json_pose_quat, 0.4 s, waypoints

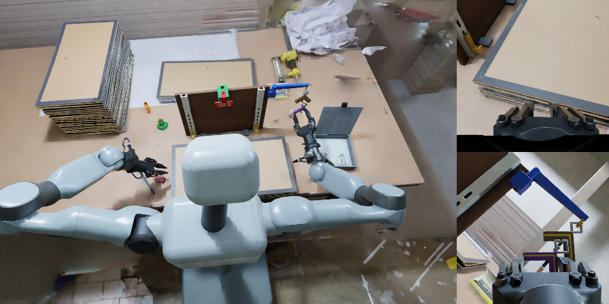R 535 -432 206, 96 15 24, -6 -71 71, 55. L 344 226 87, 15 -60 -79, -97 -25 0, 27. Camera -193 -37 1215, 47 -3 -88, -9 -100 -1
{"right": {"position": [0.535, -0.432, 0.206], "rotation": [0.253, 0.547, 0.288, 0.744], "gripper": 0.055}, "left": {"position": [0.344, 0.226, 0.087], "rotation": [0.201, 0.749, -0.577, 0.258], "gripper": 0.027}}

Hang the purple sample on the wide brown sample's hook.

{"right": {"position": [0.545, -0.431, 0.205], "rotation": [0.251, 0.545, 0.289, 0.746], "gripper": 0.015}}
